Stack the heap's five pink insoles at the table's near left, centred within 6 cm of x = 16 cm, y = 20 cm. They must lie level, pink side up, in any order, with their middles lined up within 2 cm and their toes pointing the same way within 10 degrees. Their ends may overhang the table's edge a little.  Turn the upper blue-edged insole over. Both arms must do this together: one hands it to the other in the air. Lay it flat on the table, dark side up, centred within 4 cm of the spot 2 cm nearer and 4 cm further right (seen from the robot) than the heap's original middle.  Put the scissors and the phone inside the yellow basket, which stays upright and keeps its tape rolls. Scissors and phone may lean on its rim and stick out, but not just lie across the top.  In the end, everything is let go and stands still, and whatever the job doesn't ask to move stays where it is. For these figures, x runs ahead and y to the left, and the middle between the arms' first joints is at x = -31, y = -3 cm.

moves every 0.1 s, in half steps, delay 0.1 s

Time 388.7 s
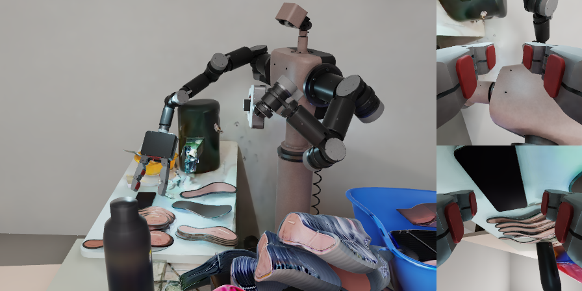C520 R425708686479579443593499464106e494598771 L533609672499522598509403522048e584618565

L500500500500500500506
hold
hold
hold
L500500500500500500508
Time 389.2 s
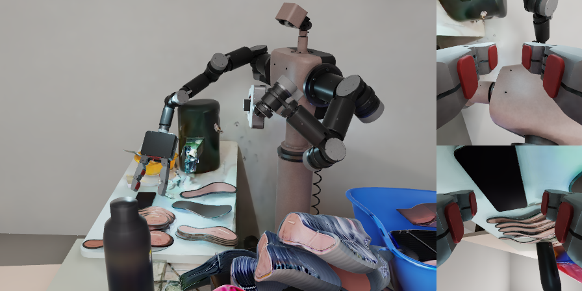C520 R425708686479579443593499464106e494598771 L533609672499522598509403522049e584618565

hold
hold
hold
L500500500500500500506
hold
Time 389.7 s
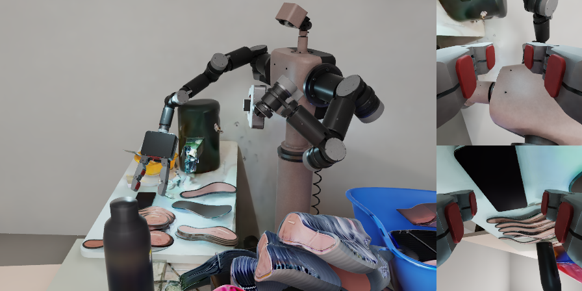C520 R425708686479579443593499464106e494598771 L533609672499522598509403521052e584618565

hold
hold
L500500500500500500505
hold
hold
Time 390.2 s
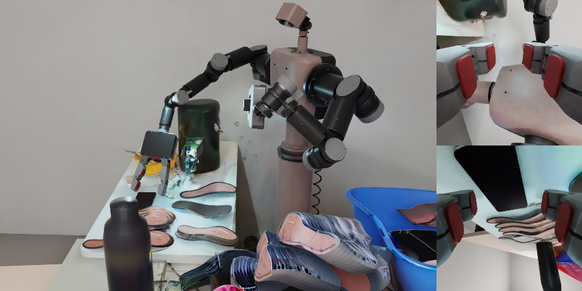C520 R425708686479579443593499464106e494598771 L533609672499522598509403522046e584618565

L500500500500500500505
L500500500500500500505
hold
hold
L500502500500500500506
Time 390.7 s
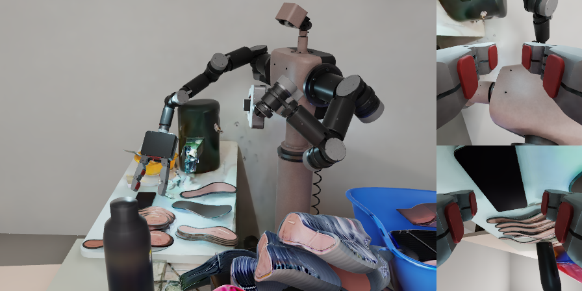C520 R425708686479579443593499464106e494598771 L533609672499522598509403522051e584618565

hold
hold
hold
L500500500500500500508
hold
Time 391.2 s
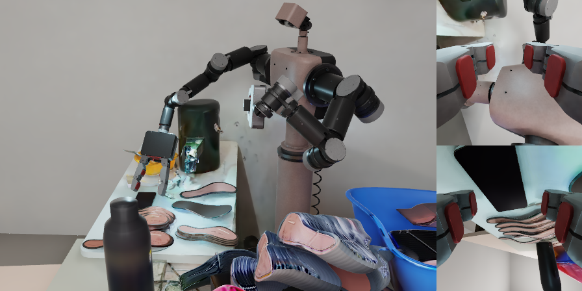C520 R425708686479579443593499464106e494598771 L533609672499522598509403522052e584618565

hold
hold
L500500500500500500506
hold
hold
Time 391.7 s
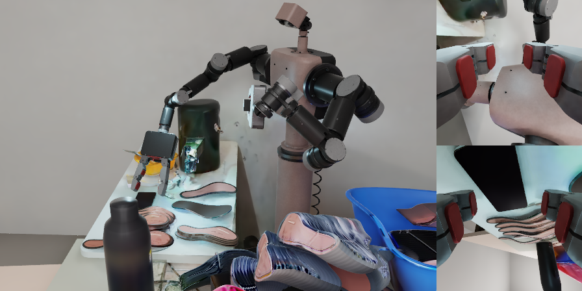C520 R425708686479579443593499464106e494598771 L533609672499522598509403522046e584618565

hold
L500500500500500500506
hold
hold
hold
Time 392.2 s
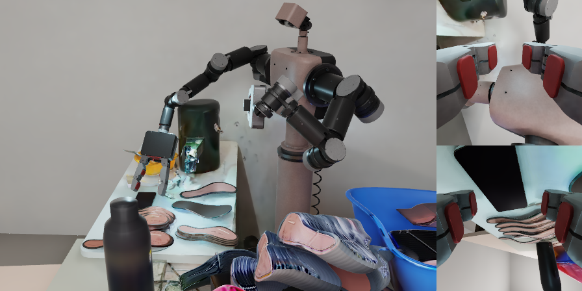C520 R425708686479579443593499464106e494598771 L533609672499522598509403522048e584618565

L500500500500500500505
hold
hold
L500500500500500500505
hold
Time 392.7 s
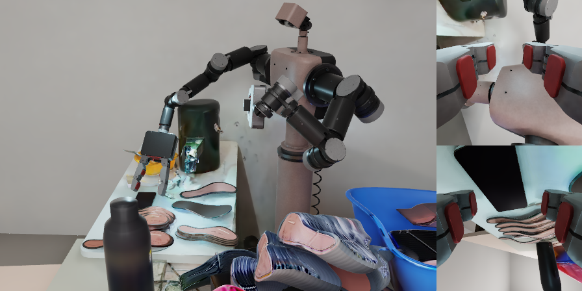C520 R425708686479579443593499464106e494598771 L533609672499522598509403522053e584618565

hold
hold
L500500500500500500507
hold
hold
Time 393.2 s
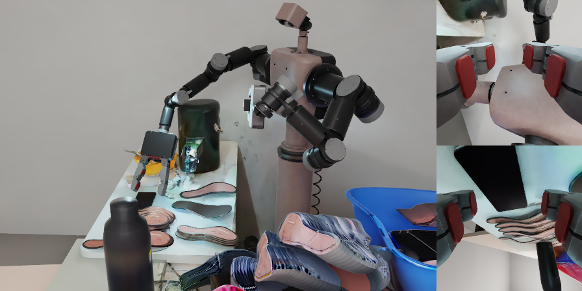C520 R425708686479579443593499464106e494598771 L533609672499522598509403522049e584618565

hold
L500500500500500500506
hold
hold
hold
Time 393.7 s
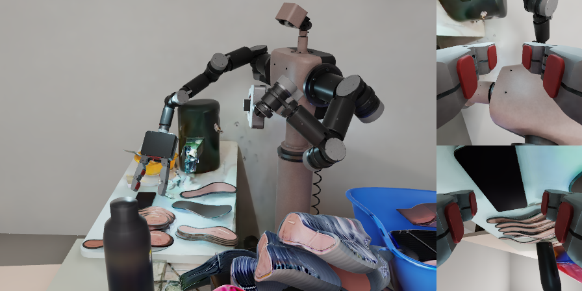C520 R425708686479579443593499464106e494598771 L533609672499522598509403522046e584618565

L500500500500500500508
hold
hold
hold
L500500500500500500505
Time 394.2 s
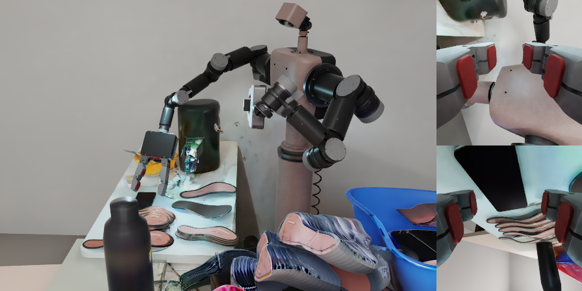C520 R425708686479579443593499464106e494598771 L533609672499522598509403522054e584618565

hold
hold
L500500500500500500505
hold
hold
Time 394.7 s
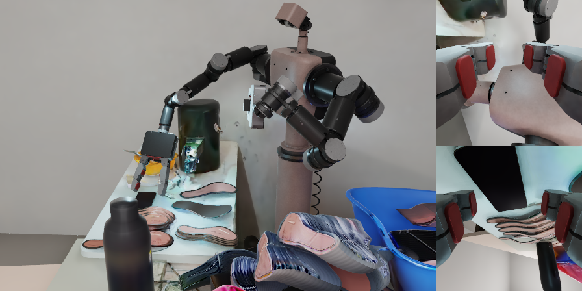C520 R425708686479579443593499464106e494598771 L533609672499522598509403522050e584618565

hold
L500500500500500500506
hold
hold
hold
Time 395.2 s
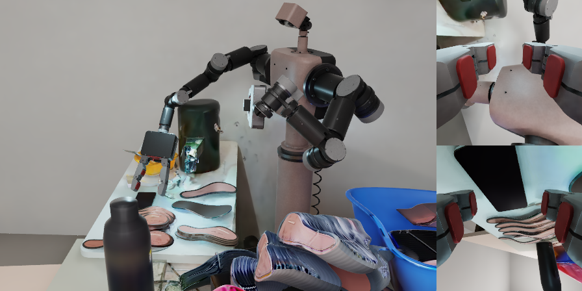C520 R425708686479579443593499464106e494598771 L533609672499522598509403522048e584618565

L500500500500500500506
hold
hold
hold
L500500500500500500508
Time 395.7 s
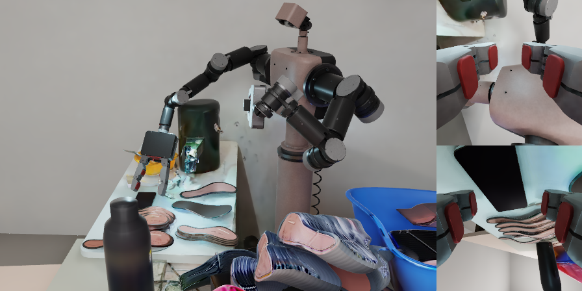C520 R425708686479579443593499464106e494598771 L533609672499522598509403522053e584618565

hold
hold
hold
L500500500500500500505
hold
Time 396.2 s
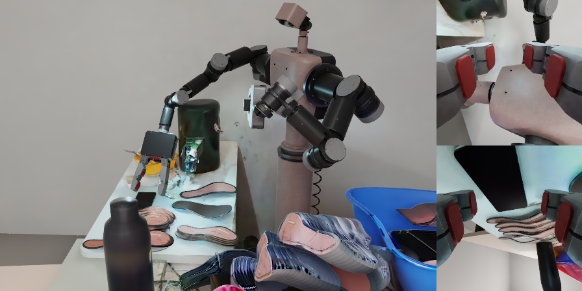C520 R425708686479579443593499464106e494598771 L533609672499522598509403522052e584618565

hold
hold
L500500500500500500506
hold
hold
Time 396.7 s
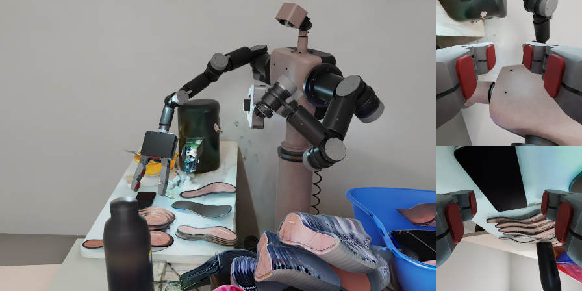C520 R425708686479579443593499464106e494598771 L533609672499522598509403522046e584618565

L500500500500500500505
hold
hold
hold
L500500500500500500506
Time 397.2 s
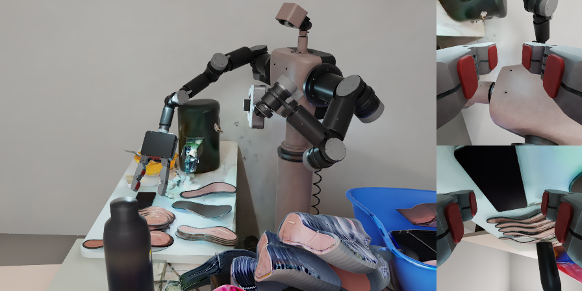C520 R425708686479579443593499464106e494598771 L533609672499522598509403522051e584618565

hold
hold
hold
L500500500500500500508
hold
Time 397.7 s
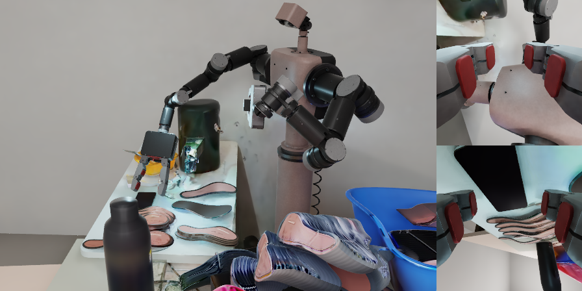C520 R425708686479579443593499464106e494598771 L533609672499522598509403522052e584618565

hold
hold
L500500500500500500506
hold
hold
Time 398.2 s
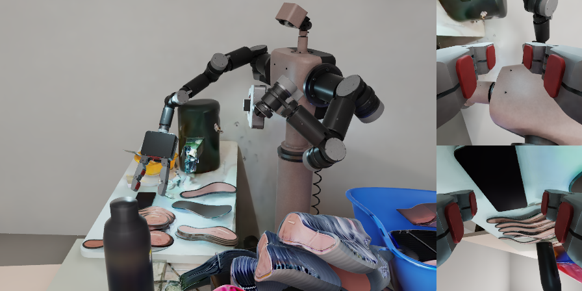C520 R425708686479579443593499464106e494598771 L533609672499522598509403522046e584618565

hold
L500500500500500500506
hold
hold
L500500500500500500505
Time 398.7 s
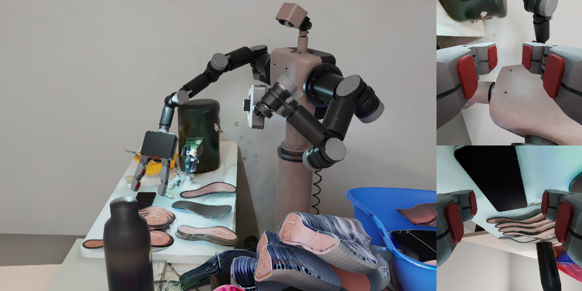C520 R425708686479579443593499464106e494598771 L533609672499522598509403522052e584618565

hold
hold
hold
L500500500500500500506
hold
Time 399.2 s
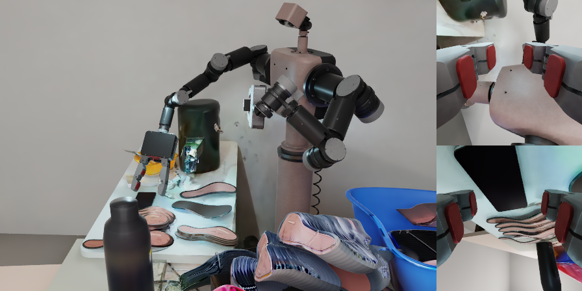C520 R425708686479579443593499464106e494598771 L533609672499522598509403522053e584618565

hold
hold
L500500500500500500507
hold
hold
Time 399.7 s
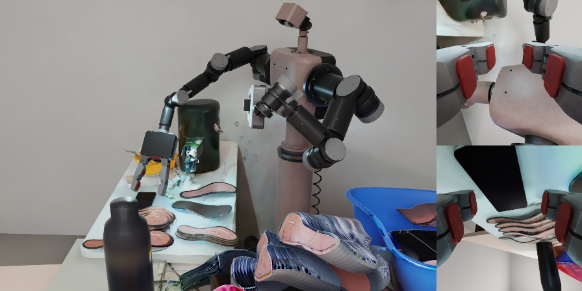C520 R425708686479579443593499464106e494598771 L533609672499522598509403522047e584618565

hold
L500500500500500500507
hold
hold
hold
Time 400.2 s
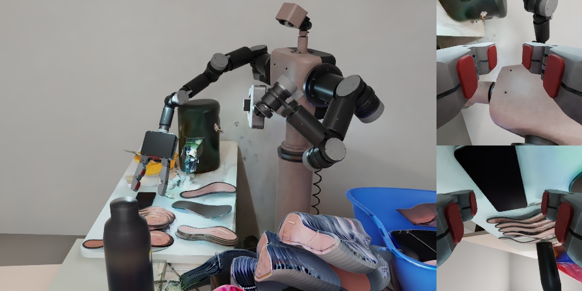C520 R425708686479579443593499464106e494598771 L533609672499522598509403522049e584618565

L500500500500500500505
hold
hold
hold
L500500500500500500505
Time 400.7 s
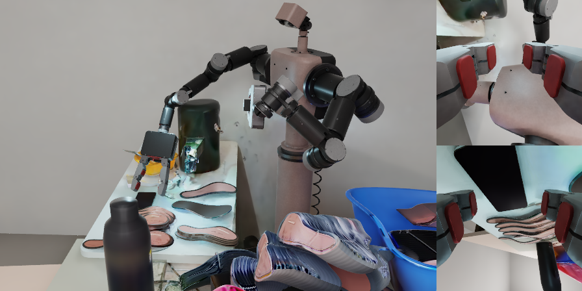C520 R425708686479579443593499464106e494598771 L533609672499522598509403522053e584618565

hold
hold
L500500500500500500506
hold
hold
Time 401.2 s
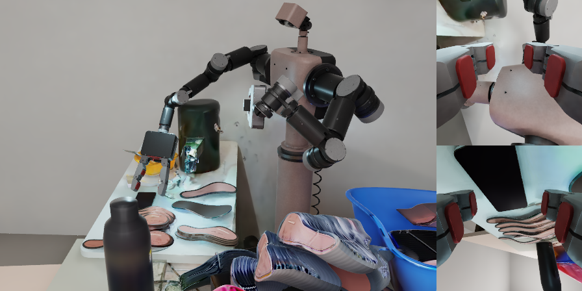C520 R425708686479579443593499464106e494598771 L533609672499522598509403522049e584618565

hold
L500500500500500500506
hold
hold
R489504496499512502500
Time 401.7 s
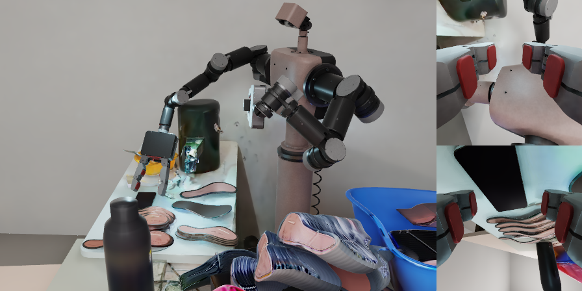C520 R425708686479579443593499464106e494598770 L533609672499522598509403522045e584618565

R477508494499522502500 L500500500500500500507
R479516494499522502500
R476518489499522502500
R490520492500512500500
R500526500 L500500500500500500506
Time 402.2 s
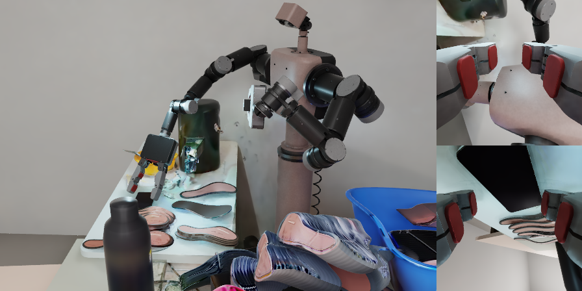C520 R419712683468579447585500447106e495599768 L533609672499522598509403522053e584618565

R500516500500504500500
R502510501501508498500
R503506503506516496500
R501502504508526495500 L500502500500500500506
R504500501506530496492
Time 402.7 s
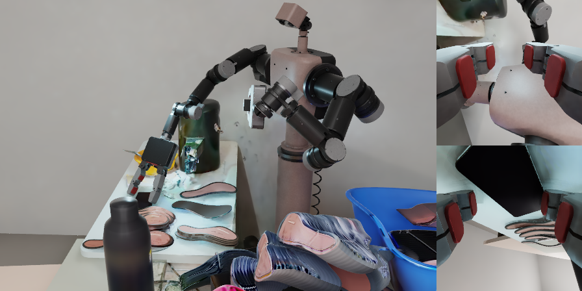C520 R418714684463581454577499436106e498600764 L533609672499522598509403522052e584618565

R503500503505530498492
R506500502504524499496
R510500495502520501495 L500500500500500500506
R506500496499510502519
R503502499500502500513
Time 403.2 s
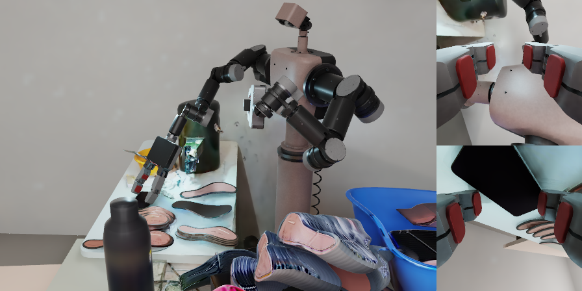C520 R420714683455582464562500422102e502598757 L533609672499522598509403522046e584618565

Re498508506 L500500500500500500505
L500500500500500500505
hold
hold
L500500500500500500506
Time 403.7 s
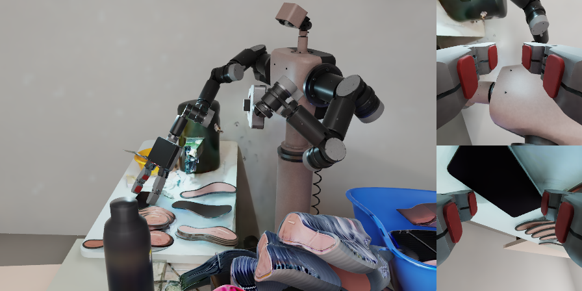C520 R420714684455582465562500422106e502599757 L533609672499522598509403522051e584618565

hold
hold
hold
L500500500498500499507
hold
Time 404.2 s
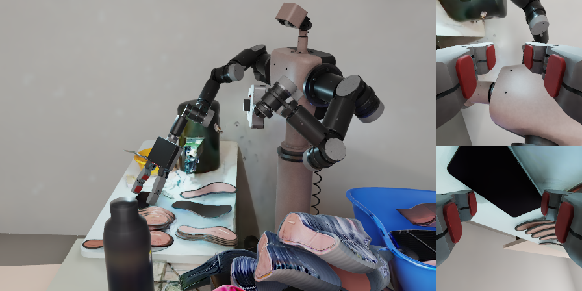C520 R420714684455582465562500422106e502599757 L533609672499522598509403522053e584618565

hold
hold
L500500500500500500506
hold
hold
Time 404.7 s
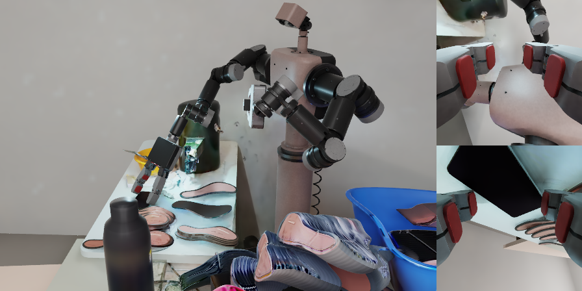C520 R420714684455582465562500422106e502599757 L533609672499522598509403522047e584618565

hold
L500500500500500500505
hold
hold
L500500500500500500505
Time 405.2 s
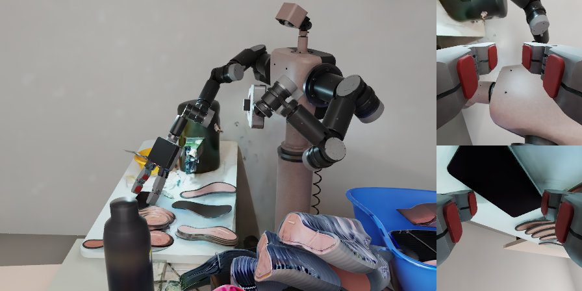C520 R420714684455582465562500422106e502599757 L533609672499522598509403522049e584618565

L500500500500500500505
hold
hold
L500500500500500500506
L500500500500500500505
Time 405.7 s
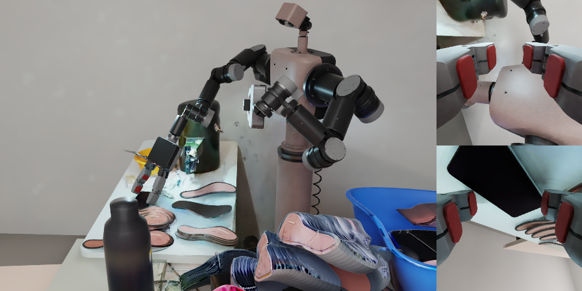C520 R420714684455582465562500422106e502599757 L533609672499522598509403522053e584618565

hold
hold
L500500500500500500507
hold
hold
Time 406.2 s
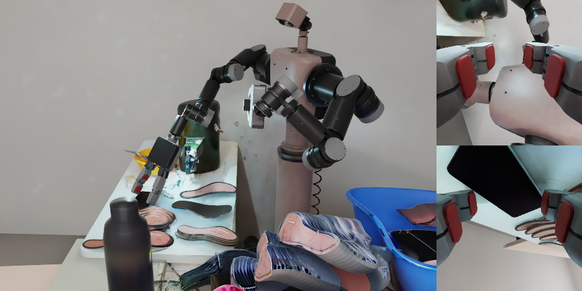C520 R420714684455582465562500422106e502599757 L533609672499522598509403522048e584618565

hold
L500500500500500500505
hold
hold
hold
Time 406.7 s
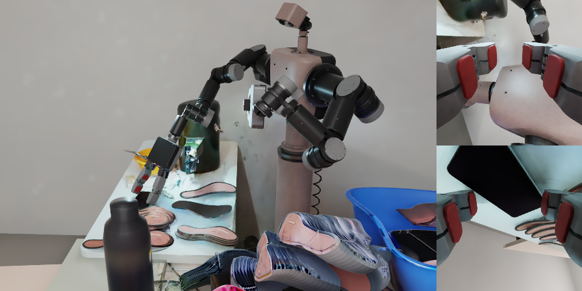C520 R420714684455582465562500422106e502599757 L533609672499522598509403522046e584618565

L500500500500500500506
hold
hold
hold
L500500500500500500505
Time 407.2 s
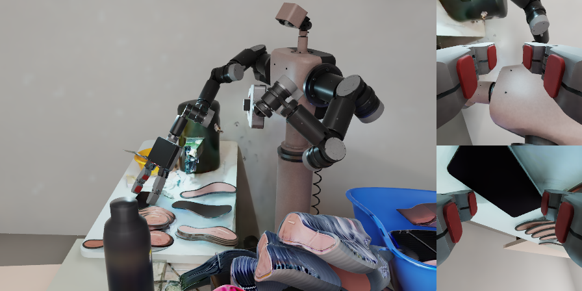C520 R420714684455582465562500422106e502598758 L533609672499522598509403522053e584618565

hold
hold
R500492500497490501500 L500500500500500500506
R500484500497478501500 L500500500500500500505
R499474508499462504500
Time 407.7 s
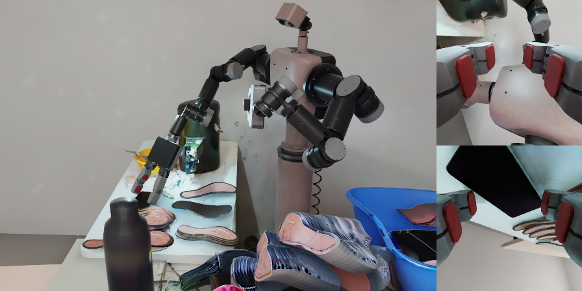C520 R420714684457582462567500425106e500597760 L533609672499522598509403522051e584618565

R504472512497450503500
R502474518495456502500 L500500500500500500506
R505472508491456501500e469522567
R501482504494470500500e486530538
R504500499494484498500e501534509
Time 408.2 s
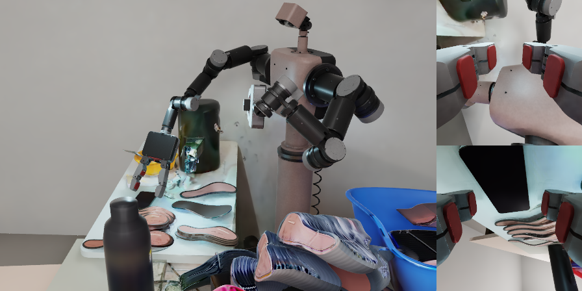C520 R422708687474580446591501458106e493596772 L533609672499522598509403522045e584618565

R494502498 L500500500500500500507
hold
hold
hold
L500500500500500500506
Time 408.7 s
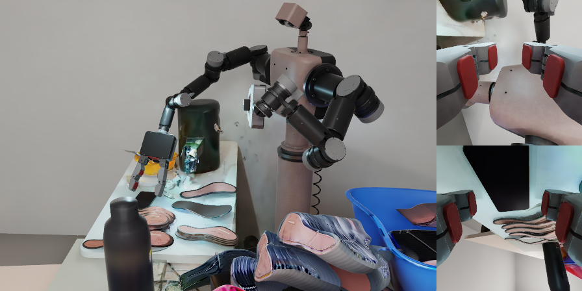C520 R422709687475579444591500460106e493599773 L533609672499522598509403522053e584618565

hold
hold
hold
L500500500500500500506
hold
